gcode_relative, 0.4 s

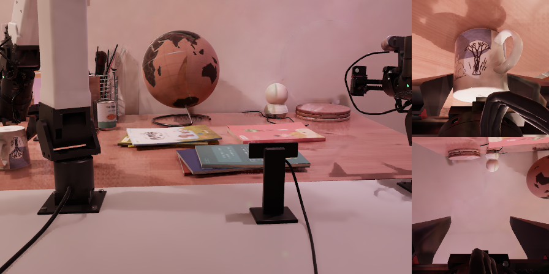R 245 -298 181, 100 1 -9, -1 100 5, 88. L 290 498 58, 48 34 -81, -57 82 1, 74. Camera -699 153 296, 97 -8 -24, -9 -100 0

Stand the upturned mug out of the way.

T2 G91 G1 X0.8 Y0.1 Z-6.9 A0.0 B0.0 C0.0 S54.8
